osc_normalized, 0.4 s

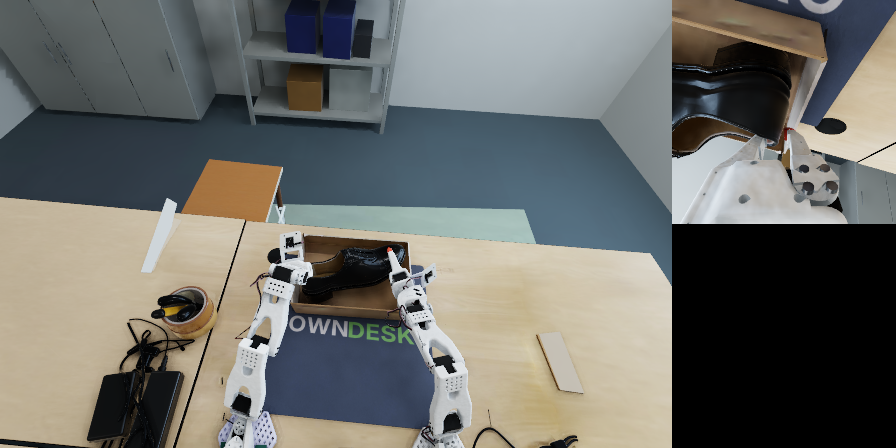R 367 -98 70, 91 22 -36, -29 -29 -91, 64. L 316 129 89, 53 -10 -84, -15 96 -22, 13. Camera -76 33 766, 63 2 -78, 7 -100 3

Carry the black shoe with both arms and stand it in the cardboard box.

[-0.169, -0.055, 0.033, -0.034, 0.127, -0.012, -0.11, 0.004, -0.005, -0.024, -0.002, -0.009, -0.001, 1.00]
